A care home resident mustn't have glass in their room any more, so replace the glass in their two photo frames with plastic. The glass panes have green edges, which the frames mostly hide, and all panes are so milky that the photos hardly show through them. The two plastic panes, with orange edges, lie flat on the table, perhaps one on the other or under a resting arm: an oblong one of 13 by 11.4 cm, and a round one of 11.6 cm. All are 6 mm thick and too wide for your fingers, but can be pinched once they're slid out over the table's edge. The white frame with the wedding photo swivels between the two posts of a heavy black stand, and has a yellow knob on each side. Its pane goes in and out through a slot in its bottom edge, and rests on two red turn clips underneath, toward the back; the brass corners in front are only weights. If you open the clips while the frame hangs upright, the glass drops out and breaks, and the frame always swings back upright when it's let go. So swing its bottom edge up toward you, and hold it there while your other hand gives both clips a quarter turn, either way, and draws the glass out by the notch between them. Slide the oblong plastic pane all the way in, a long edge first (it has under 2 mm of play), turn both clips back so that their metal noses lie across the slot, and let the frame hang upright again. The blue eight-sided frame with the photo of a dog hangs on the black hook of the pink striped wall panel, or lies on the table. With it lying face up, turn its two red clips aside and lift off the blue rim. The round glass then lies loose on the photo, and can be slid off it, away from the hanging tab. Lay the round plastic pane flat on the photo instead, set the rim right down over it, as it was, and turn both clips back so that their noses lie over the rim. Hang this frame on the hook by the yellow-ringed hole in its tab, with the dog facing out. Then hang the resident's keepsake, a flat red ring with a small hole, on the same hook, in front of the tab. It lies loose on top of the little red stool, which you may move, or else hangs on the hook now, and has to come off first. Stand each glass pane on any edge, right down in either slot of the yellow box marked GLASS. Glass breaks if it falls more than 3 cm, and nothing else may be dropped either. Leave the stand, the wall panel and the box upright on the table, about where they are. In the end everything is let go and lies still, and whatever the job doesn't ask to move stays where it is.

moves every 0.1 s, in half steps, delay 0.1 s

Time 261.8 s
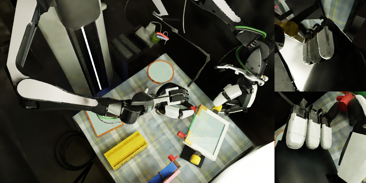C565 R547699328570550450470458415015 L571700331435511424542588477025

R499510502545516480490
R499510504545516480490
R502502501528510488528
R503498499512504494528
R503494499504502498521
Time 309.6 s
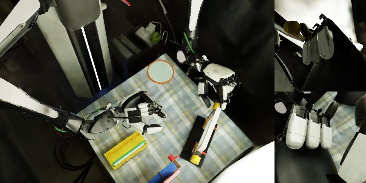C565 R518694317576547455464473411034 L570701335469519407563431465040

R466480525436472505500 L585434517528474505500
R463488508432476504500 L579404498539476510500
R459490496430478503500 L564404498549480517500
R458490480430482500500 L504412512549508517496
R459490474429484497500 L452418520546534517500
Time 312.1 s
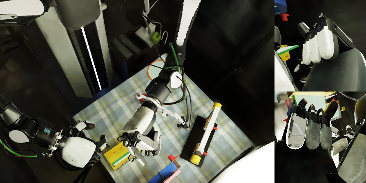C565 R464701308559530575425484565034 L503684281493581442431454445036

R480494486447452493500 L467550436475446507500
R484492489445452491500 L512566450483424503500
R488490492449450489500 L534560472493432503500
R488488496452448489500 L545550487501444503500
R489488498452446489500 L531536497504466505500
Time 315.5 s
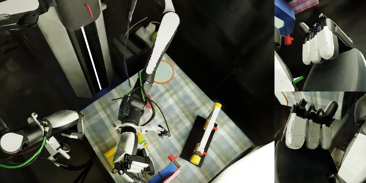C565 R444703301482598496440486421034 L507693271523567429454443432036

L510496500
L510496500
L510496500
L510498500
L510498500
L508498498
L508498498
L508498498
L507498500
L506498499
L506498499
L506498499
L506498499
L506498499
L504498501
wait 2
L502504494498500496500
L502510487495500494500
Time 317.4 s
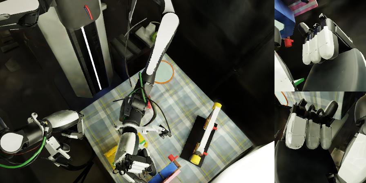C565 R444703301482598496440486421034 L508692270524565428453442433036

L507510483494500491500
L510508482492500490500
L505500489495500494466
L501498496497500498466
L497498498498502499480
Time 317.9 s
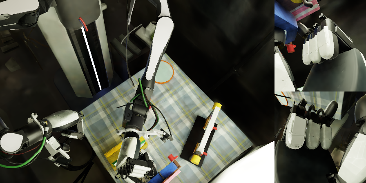C565 R444703301482598496440486421034 L510693267527560425450442436020

L498498499498502499486
L498500499500500500486
L498500499500500500486
L492494504503500502490
L486488513505502506490
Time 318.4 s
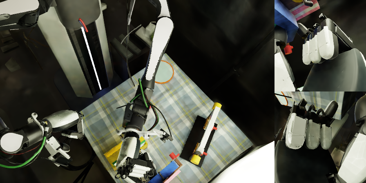C565 R444703301482598496440486421034 L509694267527560425450442436017

L480486515508502510490
L482488519509502508490
L482486519509502508490
L482482519509502508490
L483480517510500510490
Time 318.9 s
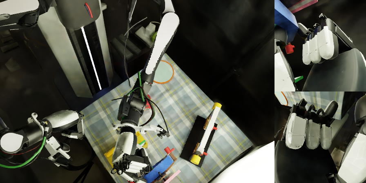C565 R444703301482598496440486421034 L506693271522568430453444431017

L486478517509500508490
L488480518507500507490
L488486521504500505490
L489490512
L495492504
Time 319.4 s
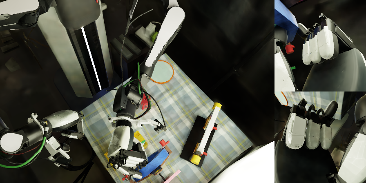C565 R444703301482598496440486421034 L502690276518574435457447427017

L503490499
L503490499
L503490499
L503490499
L503490499
L503490499
L501490498
L501490498
L501492498
L501494498
L501494498
L501494498
L501494498
L500494500
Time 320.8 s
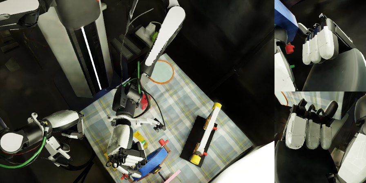C565 R444703301482598496440486421035 L502690276518574435457446428017

hold
hold
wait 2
L496462517499512487490
L492424533497524473490
L488404550497532466490
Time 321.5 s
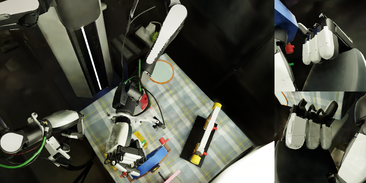C565 R444703301482598496440486421035 L500685278518572434450449430017

L490408561501532464490
L489436580513532467490
L487452593519532472490
L491488598535526485490
L495516599543520493490
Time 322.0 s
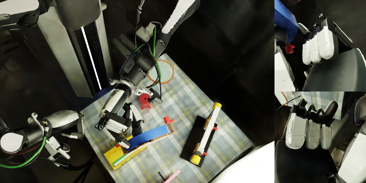C565 R444703301482598496440486421035 L495668294517573434422470446017

L493546595555512511490
L490556588557506515490
L494552576554502513490
L486552573554498520490
L481552570555494526490
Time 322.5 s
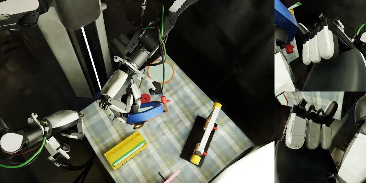C565 R444703301482598496440486421035 L492680318500598478421487441017

L477548569554492527490
L473542564553490529490
L472540561553488529490
L471538556552484526490
L465538554552482526490
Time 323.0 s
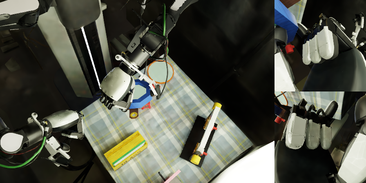C565 R444703301482598496440486421035 L486690334474594522430498428017

L464548548552478524490
L468556543552474524490
L478580531541474514490
L486598524533474508490
L499608509511484495490
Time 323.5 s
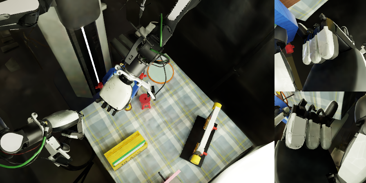C565 R444703301482598496440486421035 L479705343451575545448516416017

L508606498494490488490
L506564499492496490490
L499524502
L492500502
L492500504
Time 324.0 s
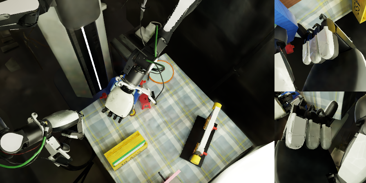C565 R444703301482598496440486421035 L481718342454579540453517413017

L495502504
L495502504
L495502504
L495502504
L495502504
L495502504
L495502504
L495502504
L495502504
L497502505
L491508506501500503490
L485514507499502504490
L488522506
L493526507
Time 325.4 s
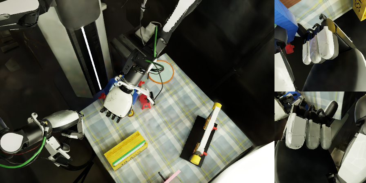C565 R444703301482598496440486421035 L480720343454579540451515414017

L497528505
L499530502
L499520502502498501519
L497508501502498501519
L497502501500500500516
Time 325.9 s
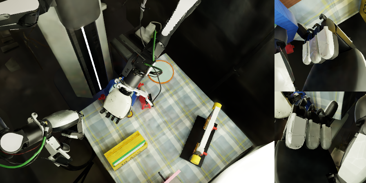C565 R444703301482598496440486421035 L479725343453579540451515414022

L499502502500500500509
L501502503502500501507
L501504503503500499505
L501504503504498501505
L501502503502500501505
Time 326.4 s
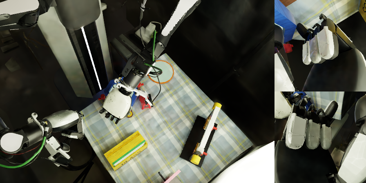C565 R444703301482598496440486421035 L478724343453579540451514414027

L501504503
L501504503
L502504504
L502504504
L502504504
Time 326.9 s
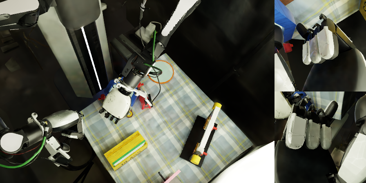C565 R444703301482598496440486421035 L478724343453578540451514414027

L501504503
L501504503
L502504504
L502504504
R516508540507490500500 L504470501501498498500
R532516580516480501500 L507438497
R544514608524472500500 L536438529480500501508
R547510615527472497500 L559460570466500503508
R547506615527472497500 L570484606464488507507
R527506574516482499500 L544490574482480505506
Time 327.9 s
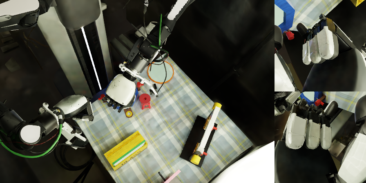C565 R452705319484598507453499412035 L484713349452584526450498414030

R528504575516482499500 L535488573476476500505
R532506590520478499500 L525474556468460497505
R542510612526472498500 L528472561471448497505
R546532609523472501500 L548496533485444480500
R547552601519472504500 L566526517499446463500
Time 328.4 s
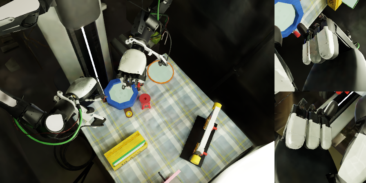C565 R461707343482596522471516406035 L497709362463592485476475406032

R531540565511482502500 L531532514510466485500
R514518532506492502500 L495520511508488503500
R503504507 L489506505
L495504504
L498504503
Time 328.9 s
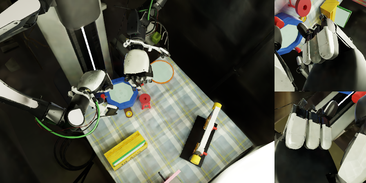C565 R465712350479595524478520404035 L502712363472594483489479403032

L498504503
L498506503
L498506503
L498504503
L498504503
L498504503
L498504503
L498504503
R498512499 L495518507
R498524496499502502500 L494532508
R497538498 L494546508
R498544499 L498550503504502501500
R499530502500500500471 L500532500503502499473
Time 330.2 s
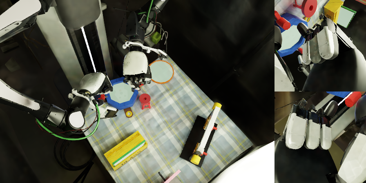C565 R465717350479595525478520405035 L500717364471594483489479403032

R502514501500500500471 L498514499500500500473
R502502501500500500481 L500504500500500500482
R502500501500500500495 L499506502502500501495
R498500503500516500495 L509504501501518498495
R491500506502532501495 L518502498501534498495
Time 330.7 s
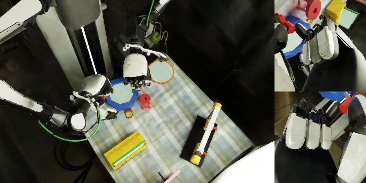C565 R465720350479595525476520405016 L500719363471594483487479403015

R491500506501542503490 L516504501501544496490
R492500504501544503490 L513506502502546494490
R491500503501546503490 L513506502501544491490
R491502503499546504490 L513506502501540491490
R489504505499546504490 L512506501501536491490
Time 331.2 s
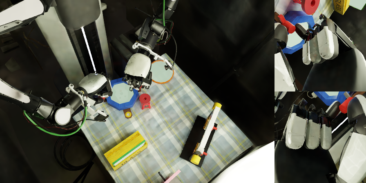C565 R465720351491594532442521422015 L501719363465594496453478414015

R491502506499546504490 L513506499498536492490
R490504508501544506490 L511506498498536492490
R490504508501544506490 L509504497497536493490
R492504509502544504490 L509504494497540493490
R492502512502544504490 L508504491496544495490
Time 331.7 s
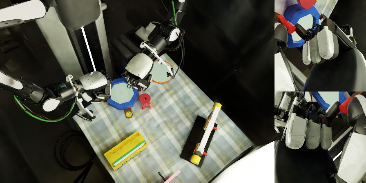C565 R465720350505594533415521451015 L501719364466594507429480433015

R493502514504542505490 L505504489495550497490
R493502514505542503490 L504504491495554497490
R496502517505542503490 L501504491495556497490
R498502520506542502490 L500506493497556498490
R500502522507542500490 L499506494498556499490
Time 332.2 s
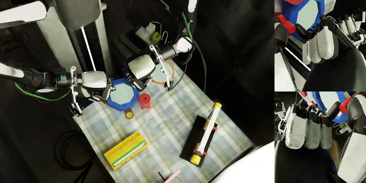C565 R465719349517595527403521488015 L502719363473594520407480471015

R501502523507542500490 L496506495498554499490
R501502516507526500490 L496506502501536498490
R499502509504510501490 L494506508503518499490
R499500502500502500527 L498506506501506498528
R499500504502502501527 L498504503500502500528
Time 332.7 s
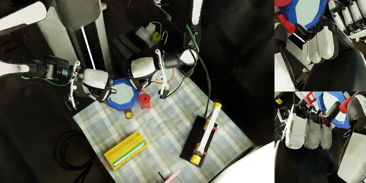C565 R465720349522595524402521508017 L502719363480595526402480496016

R499500504502500501520 L499504502500500500521
R502500504500500500513 L499502502503500499513
R501500503500500500509 L501504503503500499509
R502500504501500498507 L499504502502500501506
R502498501501498498506 L500502500502498501505
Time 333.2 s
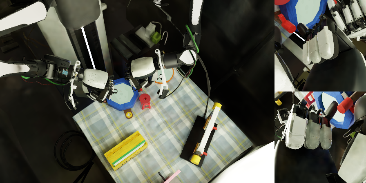C565 R465720350521595524402520509033 L501720364480595526402480497033

R501498503500498500505 L500502500500500500505
R500498500500500500505
R500498500500500500505
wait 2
R502464497497498498500 L498474499
R503430492492494497500 L498446499497498501500
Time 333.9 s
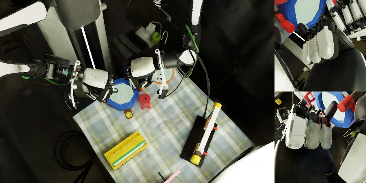C565 R464719351521595525402519508034 L501719364481594527402481497034

R510422485477474494500 L527436517497496501500
R514428476464458492500 L560442539
R512462469460448494496 L580448557499494497500
R513488463458446498500 L582450564499494497500
R521514456460444499500 L550466544
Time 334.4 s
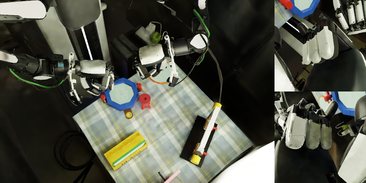C565 R468706351520597514407524472034 L511706371480595525402480496034

R530528457462442496500 L521484522502500501500
R540536460464442492500 L501496506
R545540470468440490500
R540534481468436493500
R531530490466434496500
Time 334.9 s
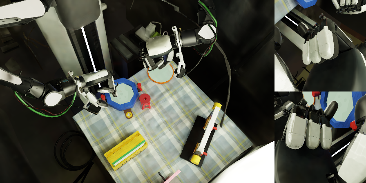C565 R474715343520598493441506419034 L515703375480594526402480496034

R525512493479460495500
R519498496493488495500
R510496500
hold
hold
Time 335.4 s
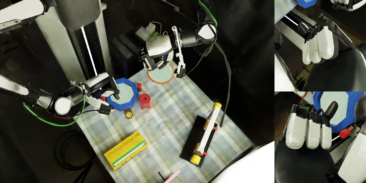C565 R477717342523597488456500410034 L515703375479594526402480496034

hold
R501516503
R498534503
R495546507
R497550505
R499534504503500502468
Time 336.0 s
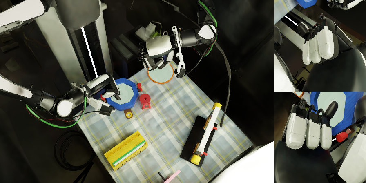C565 R478721343525596488456500410034 L515703375479594526402480496034

R501518503502500501468
R500506500500500500481
R499502502502500501486
R499502502502500501486
R501502503500500500486
R502490501
R502478501
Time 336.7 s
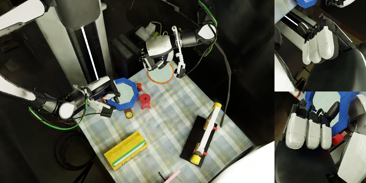C565 R478724343524596489456501410017 L515703375479594526402480496034

R500460500
R502446497498500496490
R501434496
R498432496498502499490
R499452494
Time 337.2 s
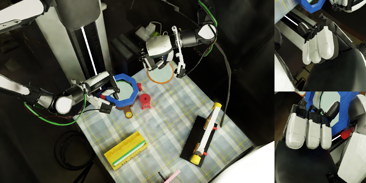C565 R477715344522597489456500410017 L515703375479594526402480496034

R503474492
R500492493
R501498498
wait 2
R497468483497502498490
R494438469492506497490
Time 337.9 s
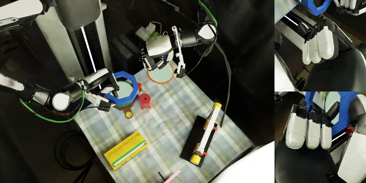C565 R477710343522597488456499410017 L515703375479594526402480496034

R474444429484516499490 L465510466506492492464
R454466398476522503490 L430518432512484486464
R431490385472524512490 L404522407514484483479
R422496383469524513490 L400524405520484482500
R413502394469520517490 L408530400515482481500
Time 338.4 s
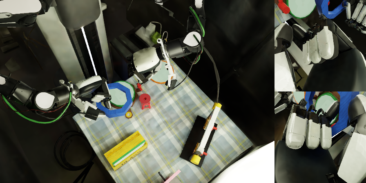C565 R469703327517595472446486417017 L504707364484592536402491480000

R403510401470518526490 L410534402511480481500
R395516416471512531490 L427554408507476483500
R390520427472508534490 L438570411500474486500
R427512455482504522490 L467582446500480490500
R466504479492502512490 L490584476499490494500
